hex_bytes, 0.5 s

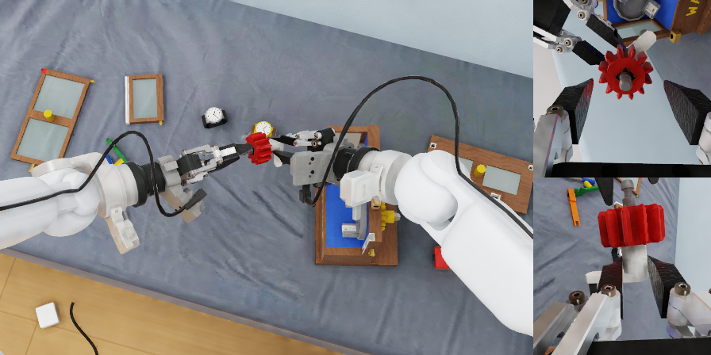R 15 1193 458, -71 56 43, 0 -60 80, 20. L -42 1177 437, 85 35 40, -39 92 3, 57. Camera 1417, 0 95 32, 100 0 0

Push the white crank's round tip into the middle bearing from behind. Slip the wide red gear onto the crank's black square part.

800800800800800800FFF8007F874B800800800691
